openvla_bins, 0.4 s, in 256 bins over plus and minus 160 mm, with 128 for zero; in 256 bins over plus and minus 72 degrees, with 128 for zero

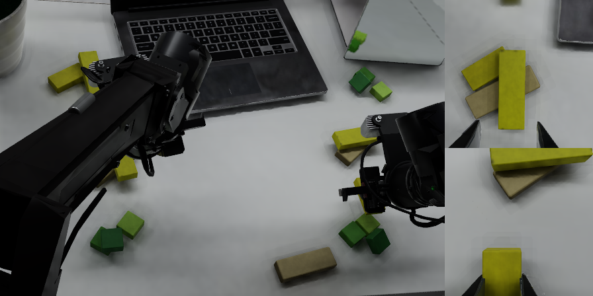R 217 63 813, -25 15 96, 96 -7 26, 27. L -125 -2 739, -32 15 93, 92 -20 35, 42. Camera 708, 19 -54 -82

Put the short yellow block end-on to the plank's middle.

59 153 98 130 122 120 45 128 128 128 128 128 128 124
